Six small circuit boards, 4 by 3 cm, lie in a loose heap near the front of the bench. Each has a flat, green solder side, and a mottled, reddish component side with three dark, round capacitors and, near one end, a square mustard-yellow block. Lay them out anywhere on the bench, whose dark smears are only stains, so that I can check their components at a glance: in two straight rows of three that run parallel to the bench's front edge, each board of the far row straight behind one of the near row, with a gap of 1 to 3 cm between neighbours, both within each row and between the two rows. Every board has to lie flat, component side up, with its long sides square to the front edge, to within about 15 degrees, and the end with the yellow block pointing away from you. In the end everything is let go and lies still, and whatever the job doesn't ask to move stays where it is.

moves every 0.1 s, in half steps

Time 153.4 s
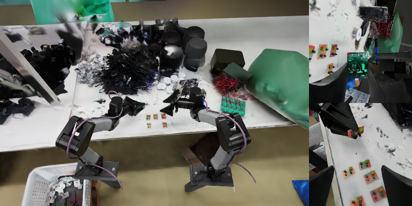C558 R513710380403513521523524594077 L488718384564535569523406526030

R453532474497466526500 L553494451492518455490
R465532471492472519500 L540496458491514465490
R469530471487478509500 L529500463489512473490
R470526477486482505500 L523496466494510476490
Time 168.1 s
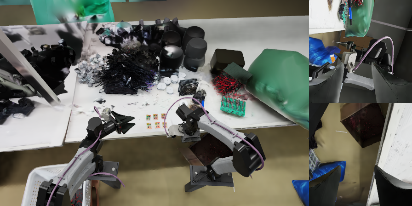C558 R559728339501600501489499599054 L477700351577514562498403524045

R512490497
R512490497
R512490495
R508492497
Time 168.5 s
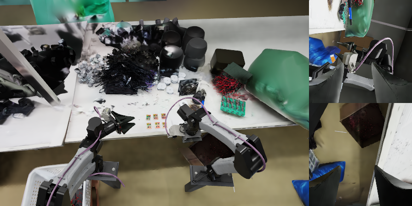C558 R560727339501600502489498599054 L477700351577514562498403524045

R504496500
hold
hold
hold
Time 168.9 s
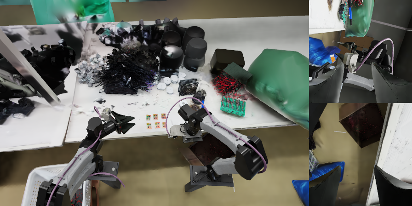C558 R560727339500600502488498599054 L477700351577514562498403524045

hold
hold
hold
hold
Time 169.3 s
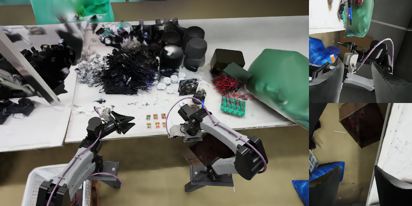C558 R560727339500600502488498599054 L477700351577514562498403524045

hold
hold
hold
hold
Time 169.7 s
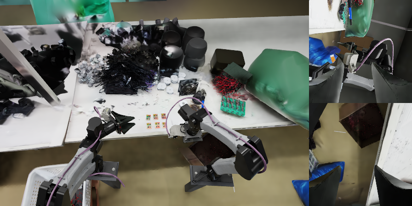C558 R560727339500600502488498599054 L477700351577514562498403524045

hold
hold
hold
hold
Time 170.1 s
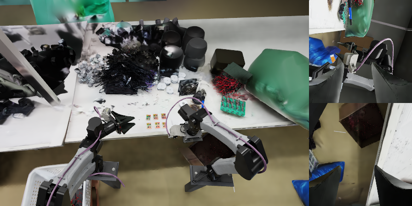C558 R560727339500600502488498599054 L477700351577514562498403524045

done
